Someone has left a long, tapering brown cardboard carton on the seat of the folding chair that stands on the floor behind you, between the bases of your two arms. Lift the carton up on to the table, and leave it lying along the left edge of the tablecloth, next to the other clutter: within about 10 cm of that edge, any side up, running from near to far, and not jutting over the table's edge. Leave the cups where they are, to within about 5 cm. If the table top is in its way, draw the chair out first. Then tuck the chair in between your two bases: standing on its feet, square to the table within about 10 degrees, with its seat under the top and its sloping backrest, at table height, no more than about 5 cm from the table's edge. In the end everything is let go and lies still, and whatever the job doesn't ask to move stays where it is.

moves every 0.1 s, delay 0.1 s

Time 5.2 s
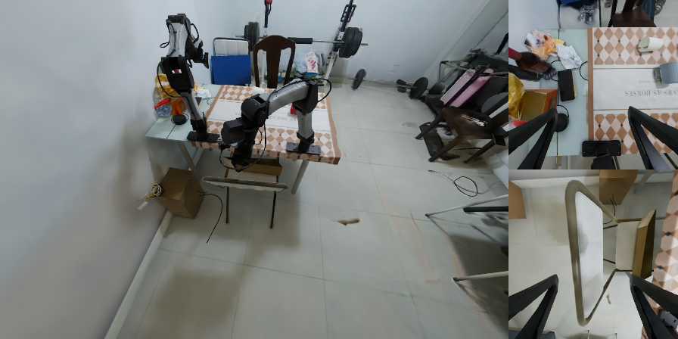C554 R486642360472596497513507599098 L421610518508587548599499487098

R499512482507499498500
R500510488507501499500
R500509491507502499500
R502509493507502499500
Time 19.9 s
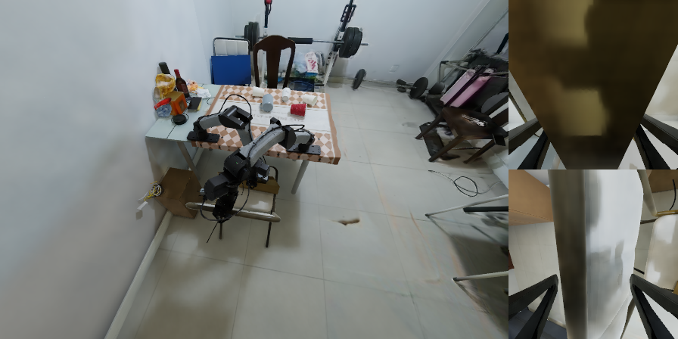C554 R469668316470591472514533593099 L501740396500600501487501401098

R502501501 L498500501
L498500501
L498500501
L498500501
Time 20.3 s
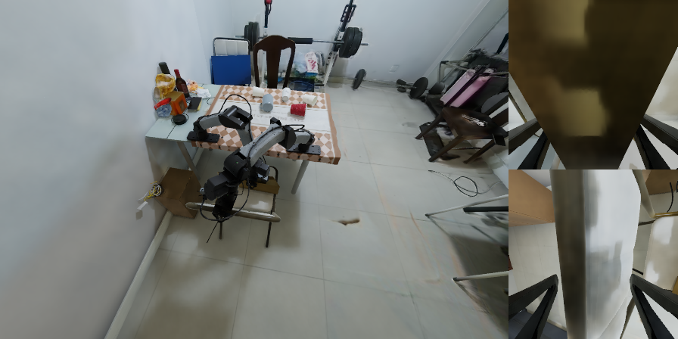C554 R469669316470591473515532594099 L501740396500600501487501401098

L498500501
L498500501
hold
hold
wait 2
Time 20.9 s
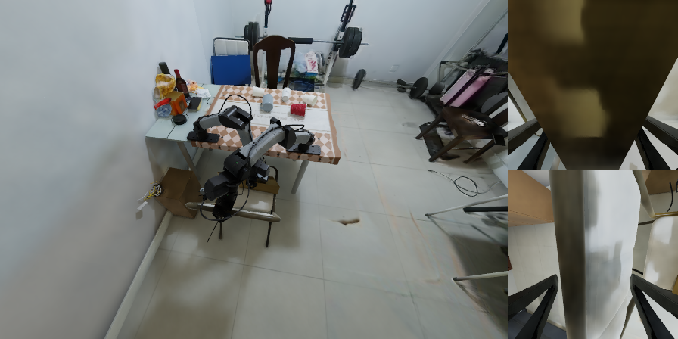C554 R469669316470592473515532594099 L501740396500600501487501401098

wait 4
R499498500
R499498500
R500498499 L500500500500500500460
R500498499 L500500500500500500460
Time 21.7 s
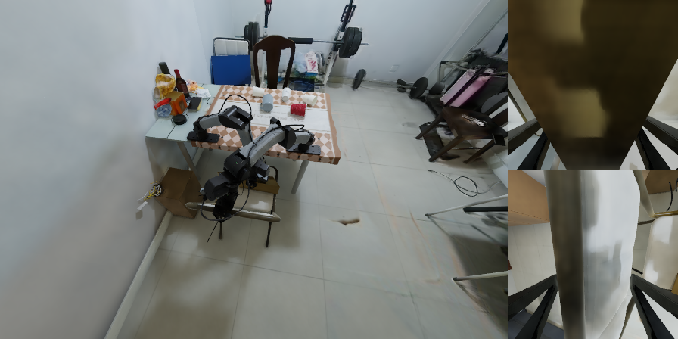C554 R469669317470592474515532594099 L500740396500600501487501401080

R500498499 L500500500500500500460
L500500500500500500460
R500498499 L500500499500500500460
R499498499 L500500499500500500460
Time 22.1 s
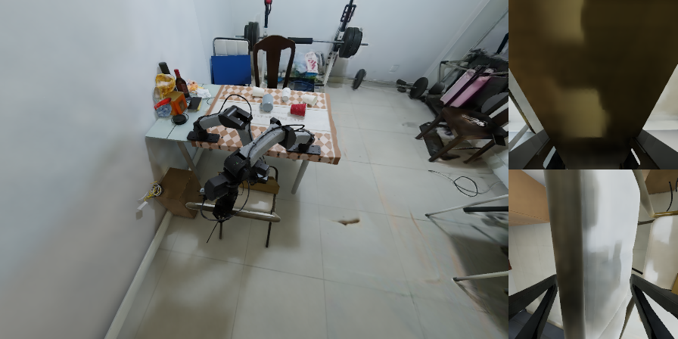C554 R469669317470592474515532594099 L501740397500600501487501401049

R499498499 L500500499500500500460
L500500500500500500460
R500498499 L500500500500500500460
R500498499 L499486496
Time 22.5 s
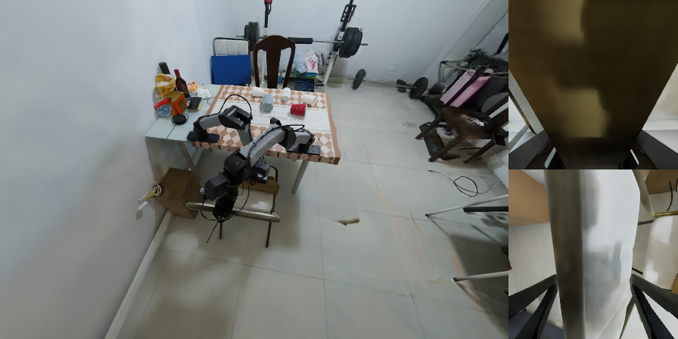C554 R469669317470592474515532594099 L501740397500600501487501401048

L497472493
L494451490
L493431486
L497415482499499498490
L507430481497498495490
